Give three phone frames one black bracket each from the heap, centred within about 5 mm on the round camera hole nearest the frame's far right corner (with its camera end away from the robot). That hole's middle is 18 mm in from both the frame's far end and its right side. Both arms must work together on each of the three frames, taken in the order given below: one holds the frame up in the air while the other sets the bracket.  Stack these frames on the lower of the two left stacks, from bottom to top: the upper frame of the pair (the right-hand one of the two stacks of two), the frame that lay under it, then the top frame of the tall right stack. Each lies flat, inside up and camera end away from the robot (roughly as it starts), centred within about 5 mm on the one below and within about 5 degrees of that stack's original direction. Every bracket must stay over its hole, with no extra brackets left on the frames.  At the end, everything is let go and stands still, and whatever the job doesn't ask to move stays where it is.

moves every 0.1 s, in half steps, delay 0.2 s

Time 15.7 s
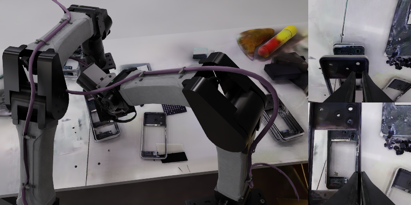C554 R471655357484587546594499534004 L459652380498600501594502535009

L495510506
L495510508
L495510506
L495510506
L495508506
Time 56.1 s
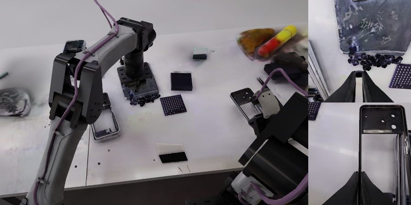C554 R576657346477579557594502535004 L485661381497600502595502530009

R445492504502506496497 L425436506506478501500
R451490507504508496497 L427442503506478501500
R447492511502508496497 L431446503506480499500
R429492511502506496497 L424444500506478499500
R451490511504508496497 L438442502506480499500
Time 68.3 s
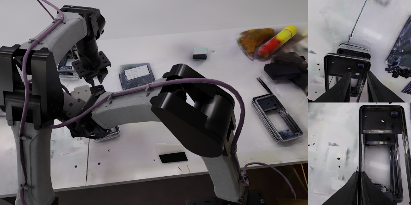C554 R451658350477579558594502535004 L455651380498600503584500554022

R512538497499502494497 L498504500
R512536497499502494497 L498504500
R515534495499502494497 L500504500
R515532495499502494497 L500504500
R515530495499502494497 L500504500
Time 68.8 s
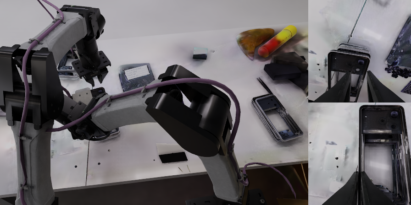C554 R451660350477579558594502534004 L455651380498600503584500554022

R514530497499502494497 L500504500
R515530495499502494497
R515530495499502492497 L500504500
R515530495499502492497
R515530495499502492497
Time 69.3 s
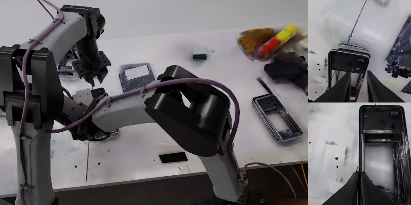C554 R451661350477578558594503534004 L455651380498600503584500554022

R513526495499502494497
R508516497
R504506498
R502504498
R504506498
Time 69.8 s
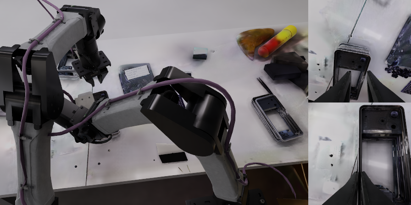C554 R452664350479579557594500534004 L455651380498600503584500554022

R504506498
R504504498
hold
hold
hold
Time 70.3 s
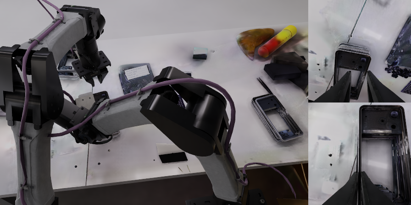C554 R453665349480579558594500533004 L455651380498600503584500554022

hold
hold
R500502500498500500516
R500502500498500500516
R500502500500500500513
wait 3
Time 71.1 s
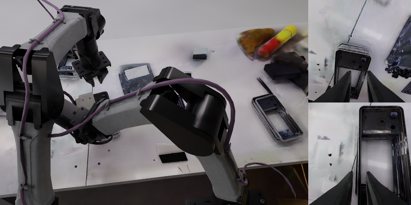C554 R453665349480579558594500533019 L455652380498600502584501554022

R498488502502500502500 L484492500
R496474504503500506500 L468484501
R494464503505500509500 L441470502
R491452505505500511500 L421458502
R491452505505500511500 L436462499
R491428505509500515500 L448468497
R491406507512500521500 L460470494500506500500
R520400504512500519500 L474474495
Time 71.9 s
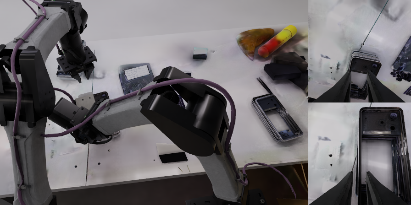C554 R453664350479579558594501533019 L443648381498600502583501556022

R548408499510500517500 L484480496
R565426497507498511500 L490486495
R567440497505498509500 L496486498
R560450502505498507500 L496486500
R552458499503496506500 L496486500
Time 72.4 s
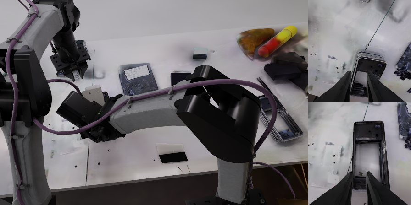C554 R461652348474574561594506533019 L440646381498600501584501554022

R538462498503496506500 L496486500
R528466499501496506500 L496486500
R514470499501494506500 L498488500
R514474497501494506500 L500488500
R515476495499494506500 L500488500
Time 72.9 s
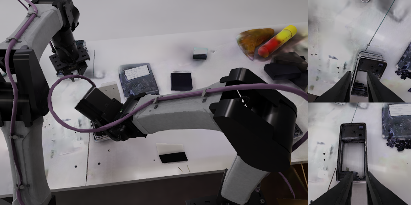C554 R470649348475573563595506532019 L440646381498600501584501554022

R515474495499494506500 L500488500
R512470499501496508500 L500490500
R514472497499496506500 L500494500
R517476496499496506500
R512478497499496506500
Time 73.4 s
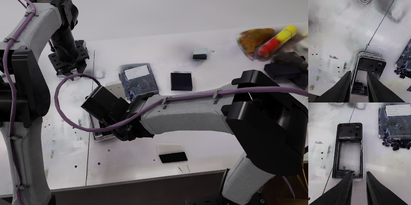C554 R473648347474573563595506532019 L440644381498600503584500554022

R508480497500494504500
R502480496500494504500
R500482496500494504500
R500482498499496506500
R500482498499496506500
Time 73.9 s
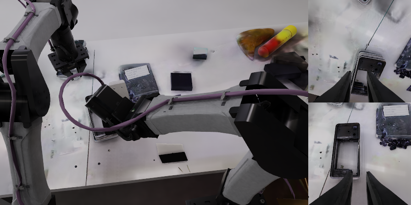C554 R475647347474573563595506532019 L440644381498600503584500554022

R500484498
R500490498
hold
hold
hold
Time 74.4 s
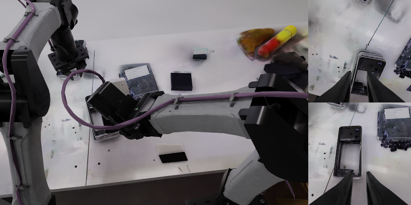C554 R475644347471572563594509534019 L440644381498600503584500554022

hold
hold
hold
hold
hold
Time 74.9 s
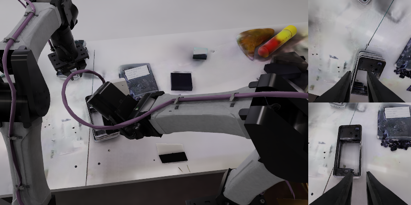C554 R475645347471573562594508534019 L440644381498600503584500554022

hold
hold
hold
hold
hold
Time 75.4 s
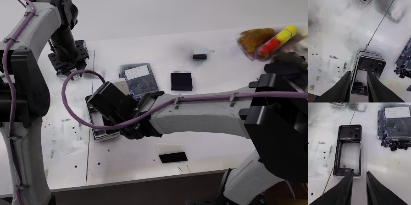C554 R475645347471573562594508534019 L440644381498600503584500554022

hold
hold
hold
hold
hold
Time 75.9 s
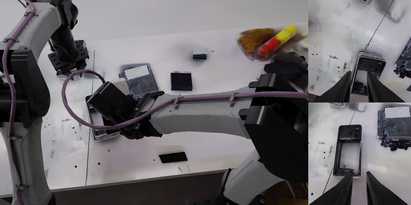C554 R475645347471573562594508534019 L440644381498600503584500554022

done
